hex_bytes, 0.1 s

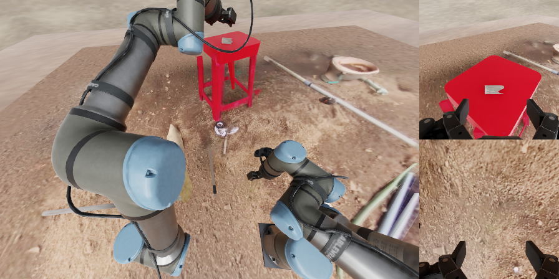R 241 640 175, 0 100 2, 99 0 11, 88. L 48 146 713, 37 47 80, 91 -1 -41, 86. Camera 794, -3 83 56, 100 3 0

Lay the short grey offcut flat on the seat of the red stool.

80080080080080080000080080080080080080003B
